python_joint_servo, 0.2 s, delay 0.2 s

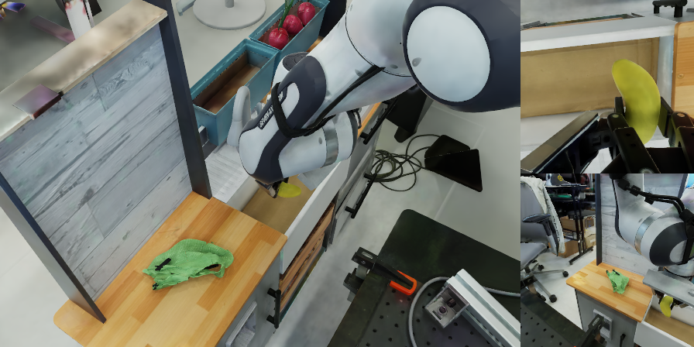R joints -18 54 -2 -105 14 164 -30, 590 -218 189, 10 0 -99, 4 100 1, 30. Camera 272 285 976, 37 -51 -78, -81 -59 0
arm.servo_j([-0.308, 0.942, -0.038, -1.829, 0.249, 2.871, -0.524])
arm.gripper.move(0.030)

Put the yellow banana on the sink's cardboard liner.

arm.servo_j([-0.354, 1.159, -0.045, -1.554, 0.227, 2.818, -0.548])
arm.gripper.move(0.000)
